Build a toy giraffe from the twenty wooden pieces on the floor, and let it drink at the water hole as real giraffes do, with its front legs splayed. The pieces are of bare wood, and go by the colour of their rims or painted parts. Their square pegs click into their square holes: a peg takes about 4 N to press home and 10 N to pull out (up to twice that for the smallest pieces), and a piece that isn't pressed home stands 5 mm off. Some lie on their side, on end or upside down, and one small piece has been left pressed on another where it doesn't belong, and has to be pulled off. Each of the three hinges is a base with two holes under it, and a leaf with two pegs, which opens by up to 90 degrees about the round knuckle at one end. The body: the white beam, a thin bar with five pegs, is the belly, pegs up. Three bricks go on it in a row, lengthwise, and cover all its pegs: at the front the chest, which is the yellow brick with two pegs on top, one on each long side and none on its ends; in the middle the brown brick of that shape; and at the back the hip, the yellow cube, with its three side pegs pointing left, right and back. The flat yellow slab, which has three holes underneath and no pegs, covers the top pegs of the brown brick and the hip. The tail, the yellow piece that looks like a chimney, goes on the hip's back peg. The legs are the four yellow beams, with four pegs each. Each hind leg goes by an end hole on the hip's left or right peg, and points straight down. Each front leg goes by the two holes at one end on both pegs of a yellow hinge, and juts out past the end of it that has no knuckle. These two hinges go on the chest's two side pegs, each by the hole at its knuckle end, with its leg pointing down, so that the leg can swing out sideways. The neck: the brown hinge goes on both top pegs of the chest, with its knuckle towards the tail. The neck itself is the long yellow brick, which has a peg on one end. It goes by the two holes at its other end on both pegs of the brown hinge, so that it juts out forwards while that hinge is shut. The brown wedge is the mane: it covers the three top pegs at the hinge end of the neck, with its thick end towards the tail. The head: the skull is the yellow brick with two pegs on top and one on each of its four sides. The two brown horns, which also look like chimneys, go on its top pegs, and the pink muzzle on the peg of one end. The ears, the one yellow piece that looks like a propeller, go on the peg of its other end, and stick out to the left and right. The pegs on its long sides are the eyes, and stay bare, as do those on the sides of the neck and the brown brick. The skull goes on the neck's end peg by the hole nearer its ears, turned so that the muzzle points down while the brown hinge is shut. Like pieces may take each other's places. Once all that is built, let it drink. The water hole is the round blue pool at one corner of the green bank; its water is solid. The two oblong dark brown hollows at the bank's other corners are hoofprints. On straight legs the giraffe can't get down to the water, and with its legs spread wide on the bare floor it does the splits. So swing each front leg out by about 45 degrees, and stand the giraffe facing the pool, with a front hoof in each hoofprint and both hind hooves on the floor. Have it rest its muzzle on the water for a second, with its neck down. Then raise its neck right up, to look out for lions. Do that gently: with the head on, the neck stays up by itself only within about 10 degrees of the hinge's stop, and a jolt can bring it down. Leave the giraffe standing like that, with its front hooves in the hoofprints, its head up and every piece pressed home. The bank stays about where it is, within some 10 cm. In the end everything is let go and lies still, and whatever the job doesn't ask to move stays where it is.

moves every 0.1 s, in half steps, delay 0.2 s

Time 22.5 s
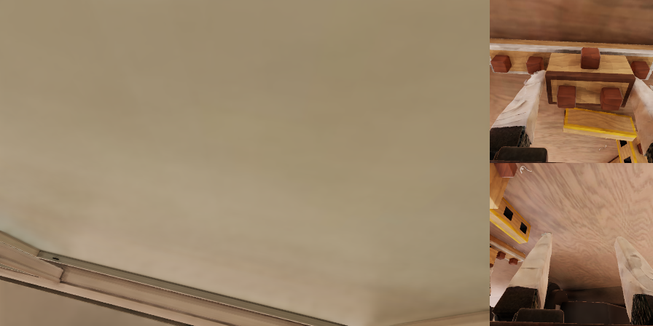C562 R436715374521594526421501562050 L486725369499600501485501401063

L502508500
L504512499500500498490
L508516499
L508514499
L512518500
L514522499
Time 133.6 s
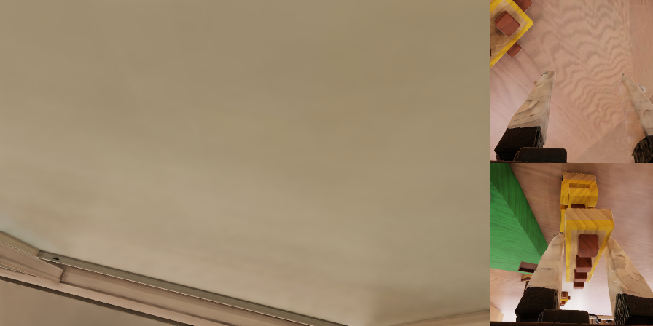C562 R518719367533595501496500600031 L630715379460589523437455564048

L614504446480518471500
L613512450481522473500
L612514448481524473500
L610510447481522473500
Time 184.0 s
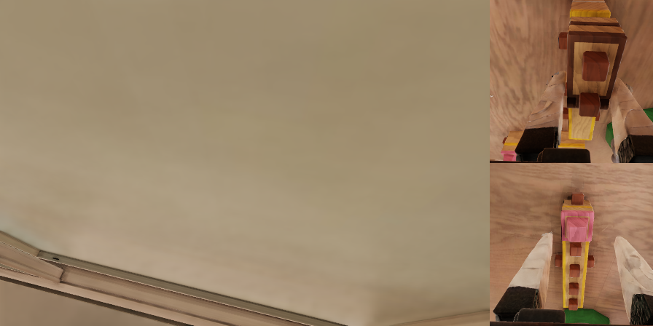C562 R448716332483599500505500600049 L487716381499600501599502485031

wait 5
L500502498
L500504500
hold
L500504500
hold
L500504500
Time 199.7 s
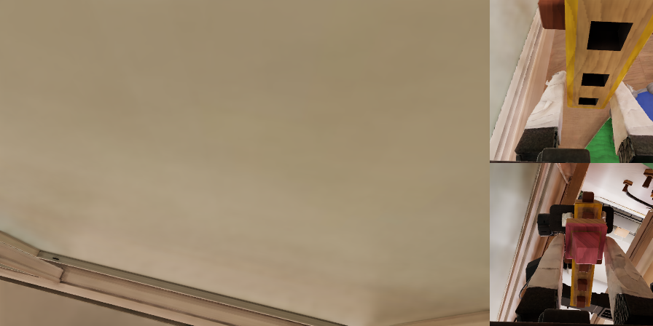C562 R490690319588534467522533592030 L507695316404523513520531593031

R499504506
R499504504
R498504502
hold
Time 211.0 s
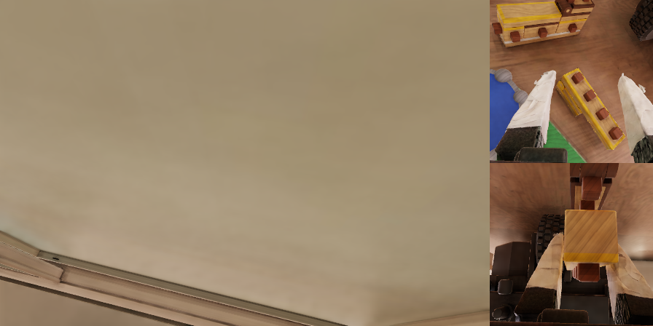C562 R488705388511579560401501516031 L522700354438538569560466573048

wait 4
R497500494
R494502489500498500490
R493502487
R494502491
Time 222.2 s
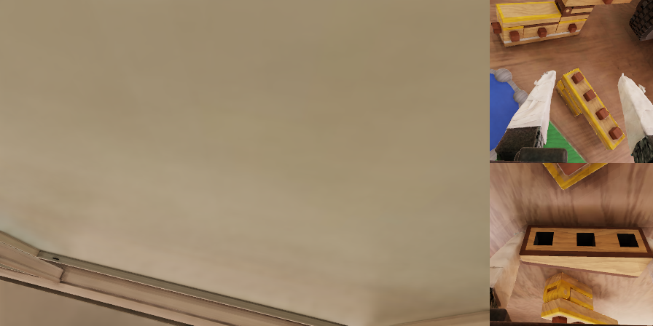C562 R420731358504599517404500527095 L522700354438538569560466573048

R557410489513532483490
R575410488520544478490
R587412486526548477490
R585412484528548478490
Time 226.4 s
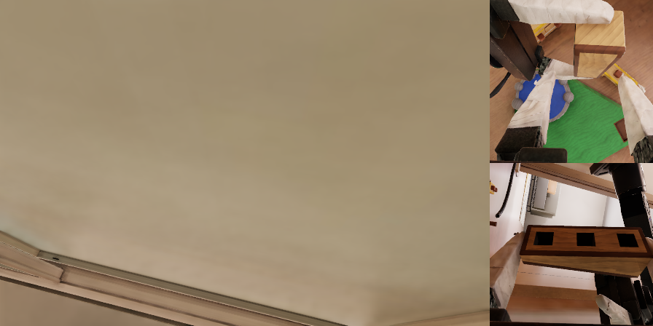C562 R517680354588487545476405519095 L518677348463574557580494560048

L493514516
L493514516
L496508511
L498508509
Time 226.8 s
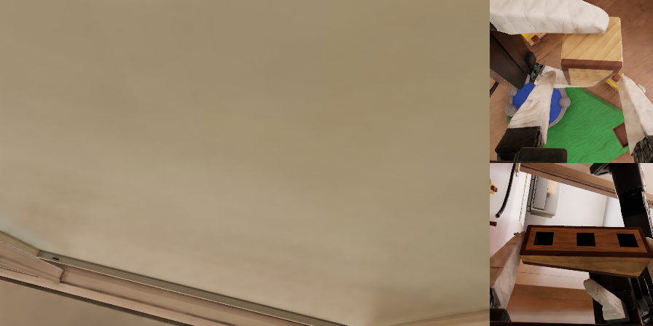C562 R517680354588487545476405519095 L518680351464574557580494559048

L495508507
L496510509
L496510509
L496510509
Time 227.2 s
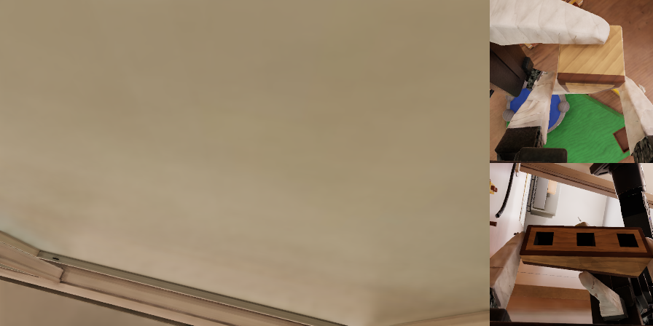C562 R517680354588487545476405519095 L517682353464574557581494559048

L497506507500500502460
L501502504500500502460
L502500502500502500466
L505500503502502500469
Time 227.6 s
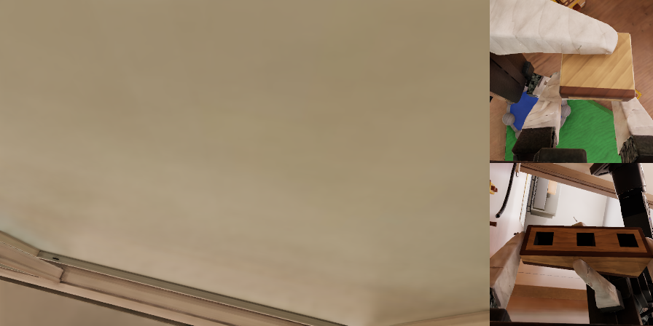C562 R517680354588487545476405520095 L516683354464574556580494559033

L505500503502502500469
L505500503502502500469
L503498504
L503498504
L503500504
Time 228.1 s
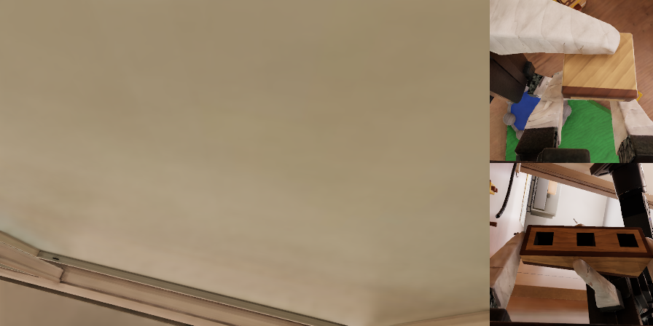C562 R517680354588487545476405520095 L516683354463574556580495559031

L503500504
L501498504
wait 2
R500500500500500500514
R500500500500500500507 L500500500
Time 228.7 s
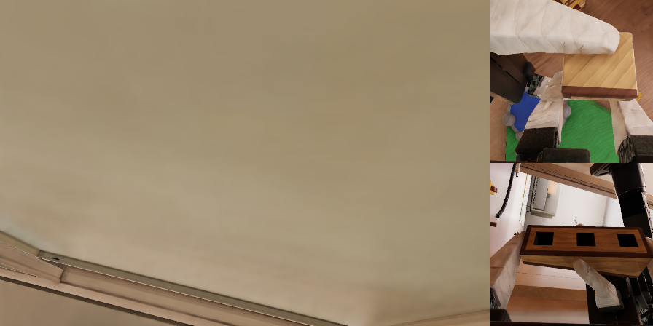C562 R517680354588487545476405520095 L516683354463574556580494559031

R484502491500500500505 L495502505504492491490
R468506484 L480508502503478483490
R448512471496502503500 L472512513507468470490
R434514464494504503500 L470514526511462461490
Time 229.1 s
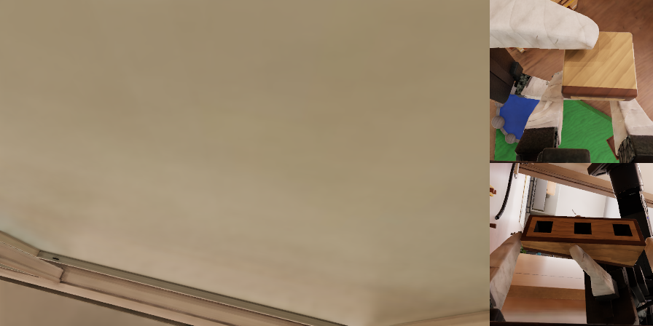C562 R515680354588486545476405518100 L517683356466574558578488561031

R420518489490510510460 L467512531513460461490
R413522514487514517460 L464512527513460461490
R404520543484516521464 L464514525511458459490
R402520551482520524482 L464514527511458459490
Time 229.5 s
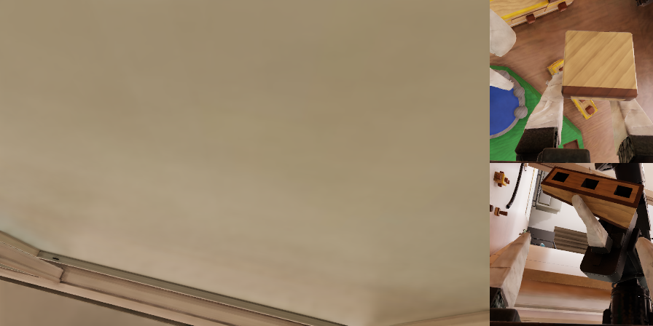C562 R501684350591492541481405524077 L513685362473577558552461576031

R403520557481520526493 L465512529509458460490
R403520559481520526500 L465514529507458460490
R402522561481518528500 L463512529507458460490
R400522564483518528500 L465514529507456460490
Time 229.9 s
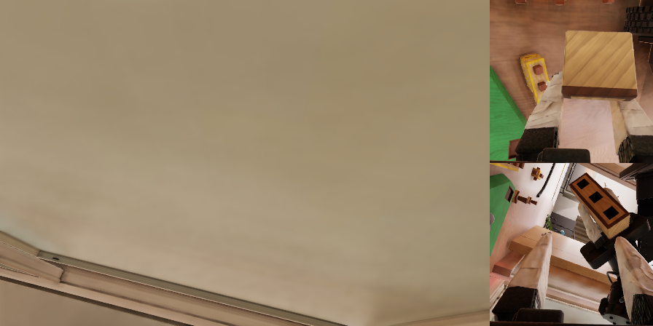C562 R483689359596511527500407538050 L508687368480580557512444582031

R402522563483518528500 L463512529505456460490
R404524563483518528500 L463514529505456460490
R404526565485516529500 L461512532503456461490
R404526565487516529500 L463514529500456459490
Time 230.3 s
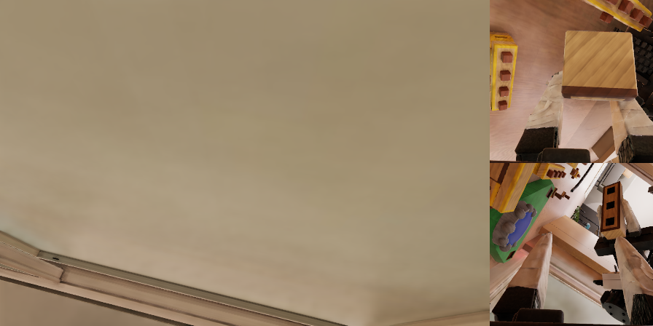C562 R463694368594532510523417550050 L503689374488581557468443575031

R401530559491514526500 L463512531501456461490
R401534555494510523500 L463514531499456462490
R398538552497510525500 L465512531497456460490
R399538548497510525500 L463512531497454462490
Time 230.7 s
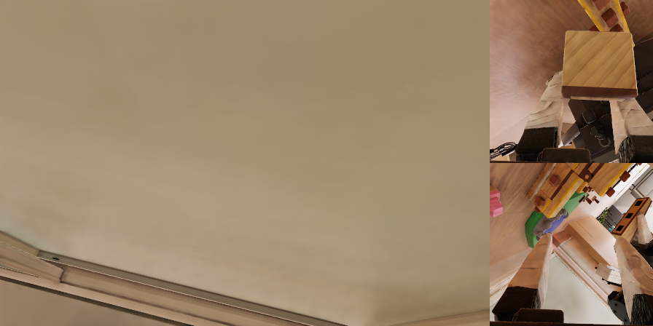C562 R443699378587549496543429556050 L498691380495583556431457558031

R397540546494510523500 L461512532497454462490
R397540546494510523500 L463514531495454460490
R397540546495510525500 L468522526494462467490
R397538546492508524500 L473530521495468474490
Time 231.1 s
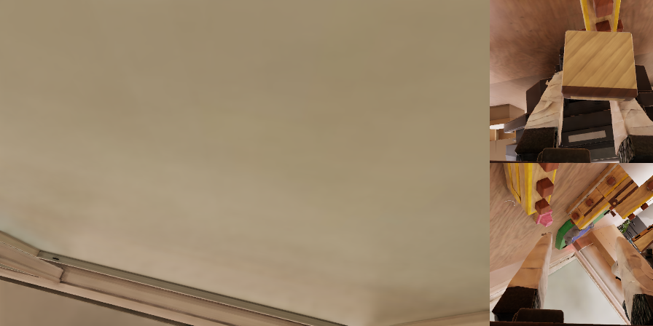C562 R423706386578562487557440557050 L493693386503584554406484531031

R397538546492508524500 L479532510495480485490
R395540546495508525500 L484530501497492496490
R397534546493506526500 L489520494498494498490
R394530544491502528500 L490510492498494500490
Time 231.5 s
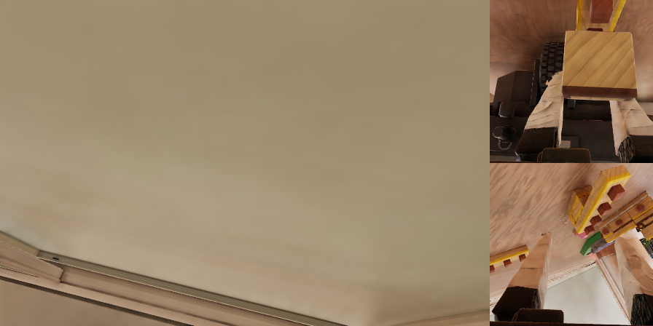C562 R402712394565573479569454556050 L489697390508584554401499516031

R392522543493498530500 L489504494498494500490
R392516541495494529500 L489502494498494502490
R389512537496492531500 L489500494498494502490
R387512538496492533500 L488500492498494502490
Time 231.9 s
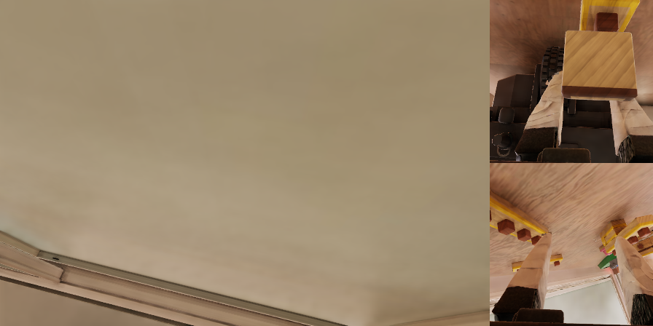C562 R381717401550582474577471557050 L490699390509584554401501515031

R387512538498490533500 L491500494
R387512540498490531500 L493500497
R406518530499492527500 L497500496
R424526527500494522500
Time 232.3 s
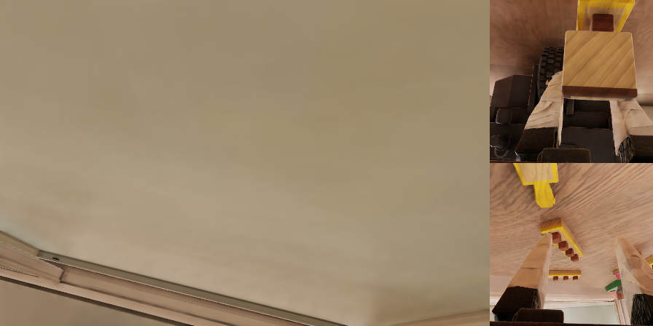C562 R359718407533590473578490562050 L489700390508584554401500514031

R464532515500496512500
R495536505
R509524502
R507514503
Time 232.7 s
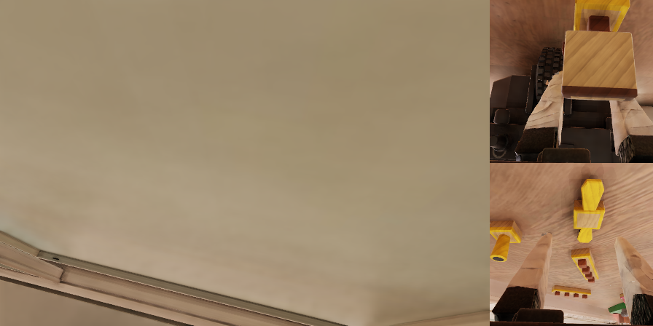C562 R346722410522594473577500564050 L488699389507584554401500513031

R501506504
R499506504
R499506504
R501506504
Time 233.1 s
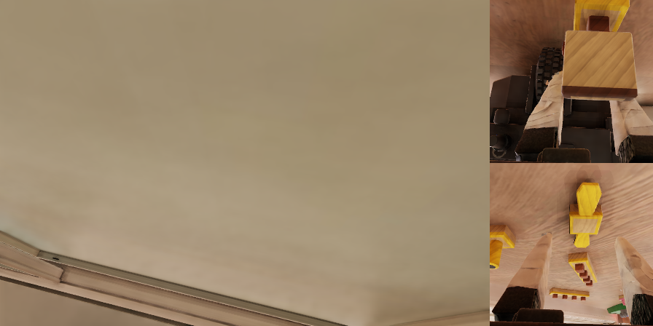C562 R348724410523594473576500565050 L488699389507584554401499513031

hold
hold
hold
hold
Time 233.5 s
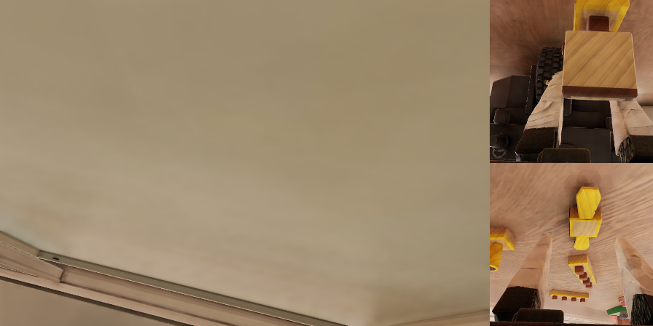C562 R347724410522594474576500565050 L488699389507584554401499513031

hold
L500504502496502501490
L502506502492502501490
L504510499
L506510501
L504508499
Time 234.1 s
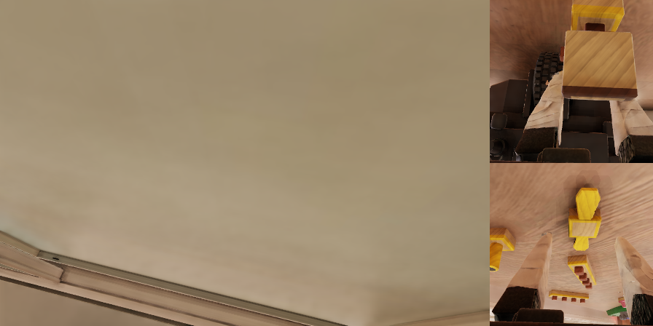C562 R347724411522594474576500565050 L488700388506586551401499512031

L502506502
L502506502
L502506502
L502504502
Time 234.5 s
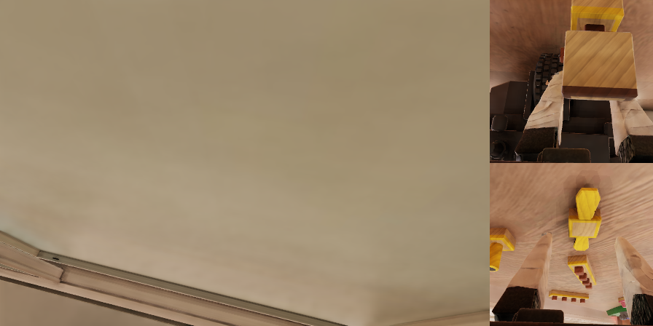C562 R347724411522594474576500565050 L488701389505586551401499513031

L502502502
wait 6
L500502502500498500490
L503502504500496500490
L503504504
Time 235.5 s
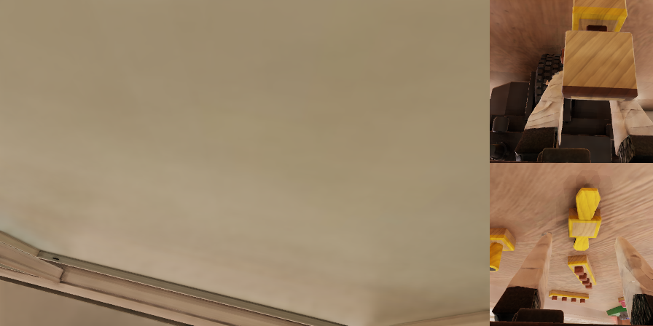C562 R347724411522594474576500565050 L488701389506586551401499514031

L505504503
L502504502
L500504502
hold
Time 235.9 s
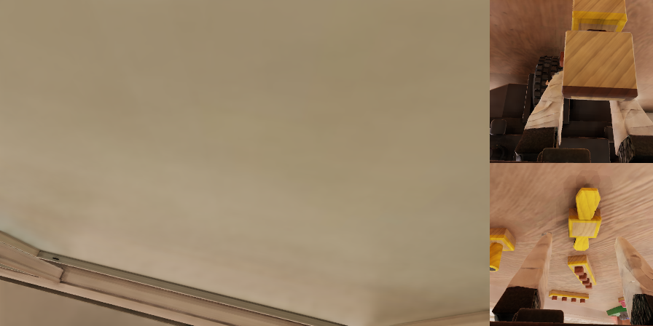C562 R347724411522594474576500565050 L488702389505586550401499512031

L502504502
L502504502
L500504502
L500504502
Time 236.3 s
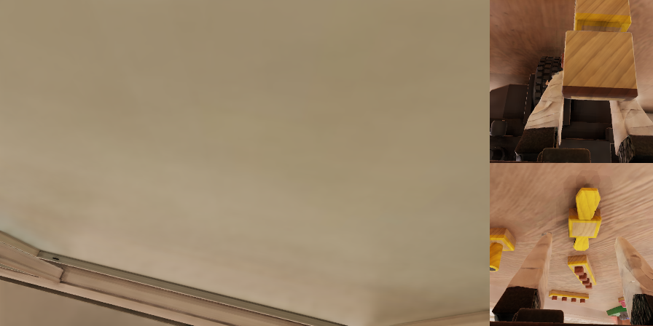C562 R347724411522594474576500565050 L488703389505586550401499512031

L500506500
L500510500
L502512500
L502512500
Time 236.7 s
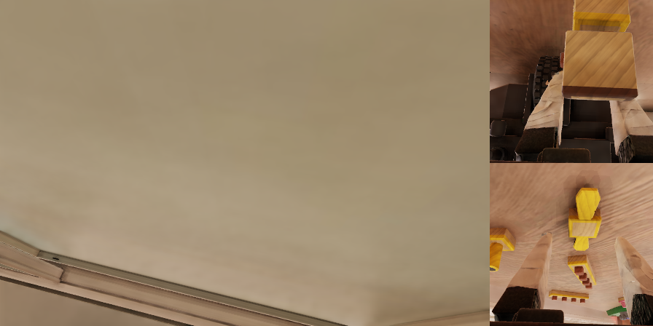C562 R347724411522594474576500565050 L488703389505586551401498513031

L502512500
L502512500
L502512500
L504512499
L504512499
L502512500
L502512500
L504512499
L504512499
L504512499
L504512497
L504512499
L502496500
L502482498
L500478498
L500476498
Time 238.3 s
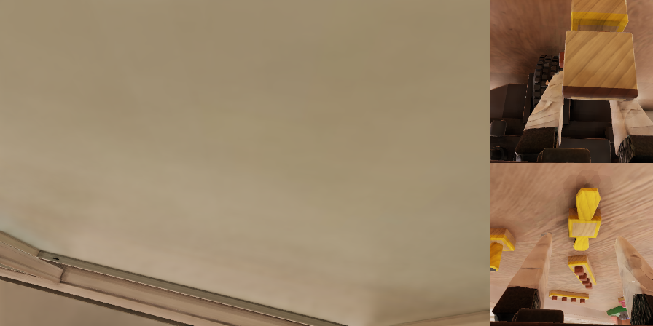C562 R347724411522594474576500565050 L488703389505586551401499512031

L498480500
L498486500
L500490500
L500492500
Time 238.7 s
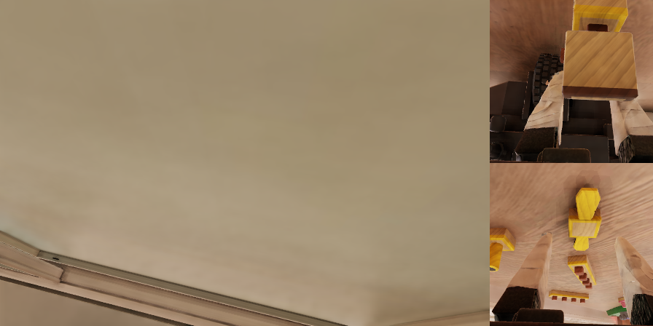C562 R347724411522594474576500565050 L488701389505586551401499512031

L500492500
L500492500
L500494500
L500496502
hold
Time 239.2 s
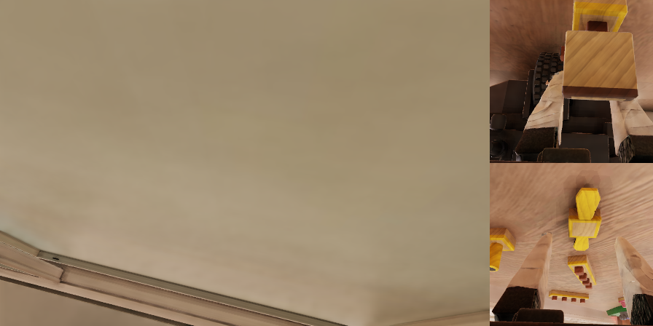C562 R347724411522594474576500565050 L488700389505586551401499512031

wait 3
L504504499502502500490
L506508499502506500490
L508512499502506500490
L502510500
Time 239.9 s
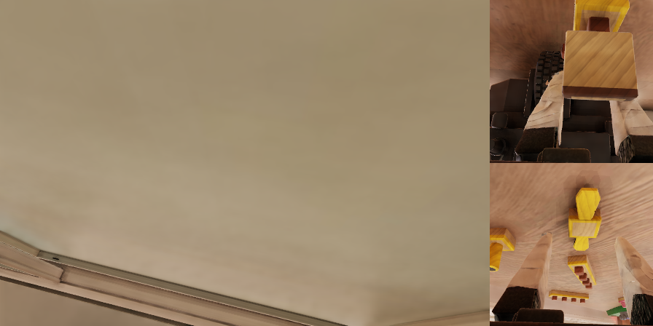C562 R347724411522594474576500565050 L489700389506586551401499513031

L500510500
L498510500
L498508500
L500508500
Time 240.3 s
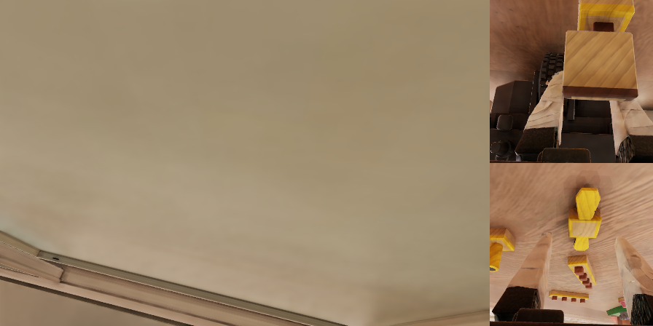C562 R347724411522594474576500565050 L489701389507586551401499515031

L498506500
L498504500
L498504500
hold
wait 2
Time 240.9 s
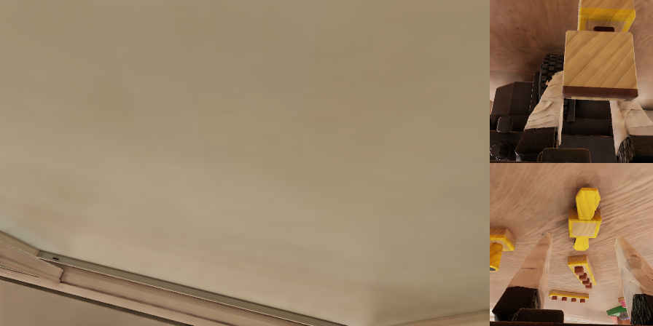C562 R347724411522594474576500565050 L489702389507585551401499515031

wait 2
L496496499
L495490497
L498494498
L500500498
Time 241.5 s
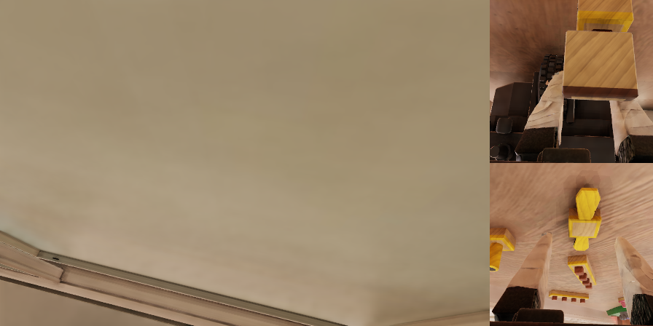C562 R347724411522594474576500565050 L489702389507585552401499515031

hold
L500502500
L502502500
L500502500
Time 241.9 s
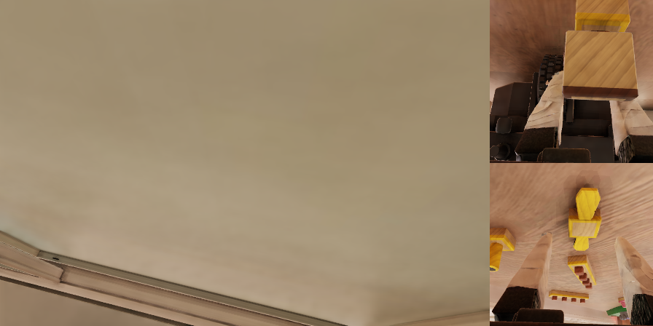C562 R347724411522594474576500565050 L489702388507585552401499515031

hold
hold
hold
hold
L504500501
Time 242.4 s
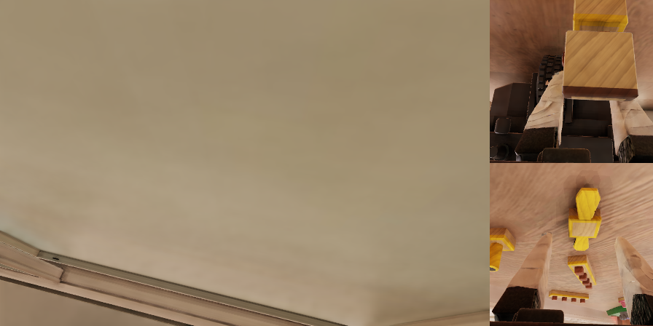C562 R347724411522594474576500565050 L488702389507585552401499515031

L504500501
hold
L502500500
L500502500
L500504502
L500504500
L500506500
L500506500
L500506500
L500508500
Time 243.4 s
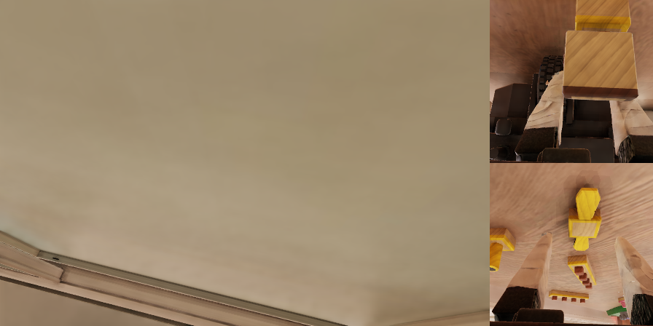C562 R347724411522594474576500565050 L489702389507585552401499515031

L500510502
L502510502
L504510501
L504510501
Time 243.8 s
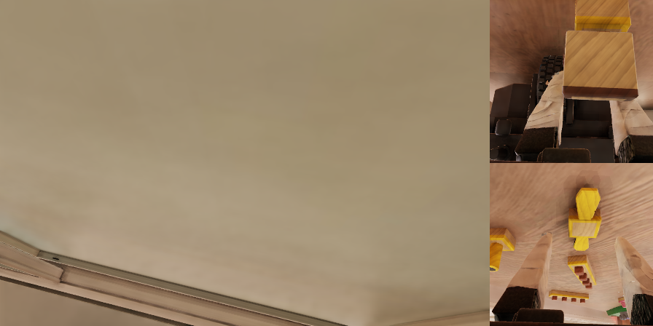C562 R347724411522594474576500565050 L488703389507585552401498515031

L504510499
L502510500
L504510499
L504510501
L504510501
L504508499
L504508501
L504508501
L504508499
L504508501
L502494500
L500480500498498500490
L500474500
L500472498
L495476497
L493482495
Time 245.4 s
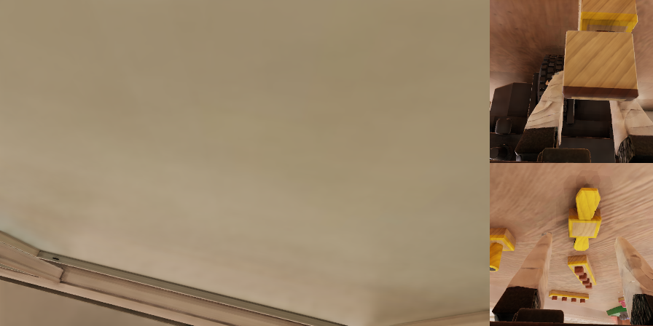C562 R347724411522594474576500565050 L490702389507585552401499514031

L495486497
L495486497
L495488497
L495490497
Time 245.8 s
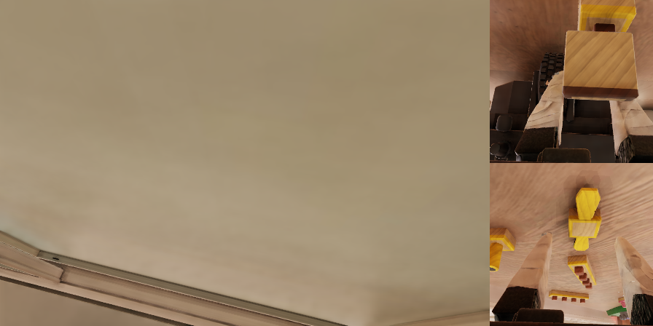C562 R347724411522594474576500565050 L489701389507585551401499514031

L498494498
hold
hold
hold
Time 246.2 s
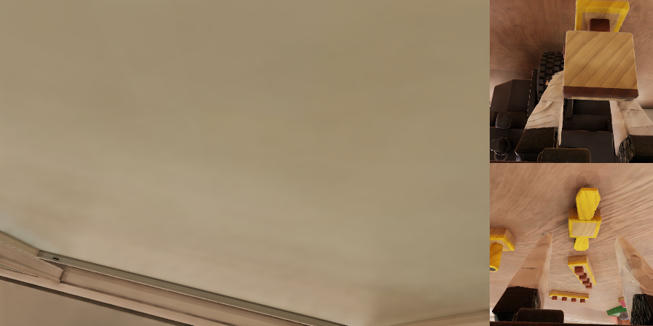C562 R347724411522594474576500565050 L489699389506586551401498514031

hold
L500506502502500498490
L501510504
L501514506
L501514508502500498490
L501514506
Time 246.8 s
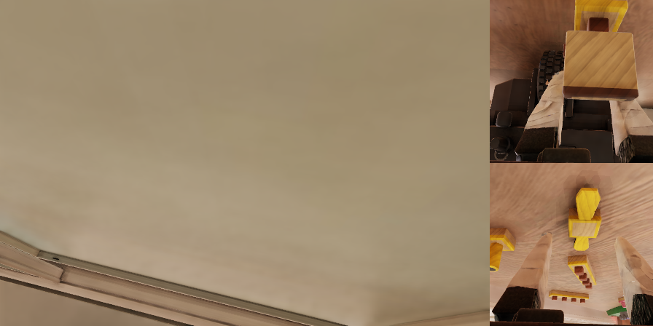C562 R347724411522594474576500565050 L489699389507585552401499515031

L499512504
L501510504
L501508504
L502506502
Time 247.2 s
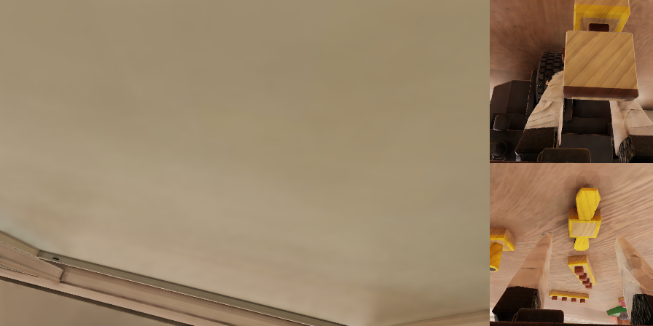C562 R347724411522594474576500565050 L488701389507585552401500514031

L500504502
hold
hold
hold
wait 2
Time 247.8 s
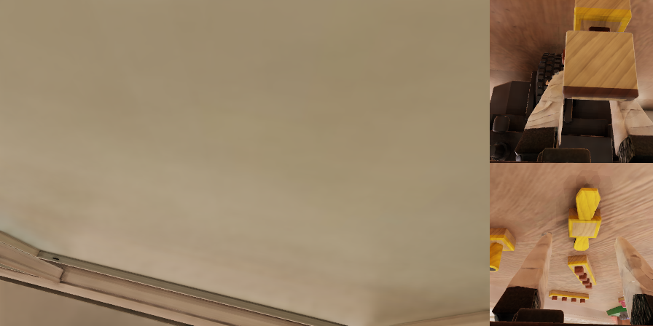C562 R347724411522594474576500565050 L489702390507585552401500514031

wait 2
L500502500498498500490
L500502500
L500502498
L502504500
L502506500
